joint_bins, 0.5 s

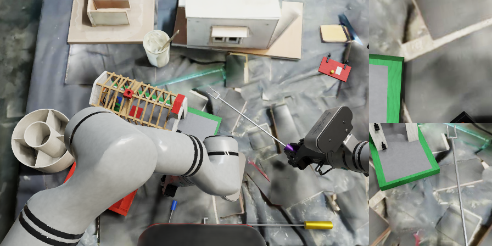R joints 8 67 -99 -112 -101 -71 157, 306 -249 73, 29 35 -89, 77 -64 0, 18. L joints 57 102 3 75 59 62 -166, 245 51 34, 7 31 -95, -97 23 0, 22. Camera 108 2 853, 32 1 -95, 0 -100 -1

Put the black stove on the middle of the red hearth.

128 128 128 128 128 128 128 0 103 117 105 121 123 153 164 0
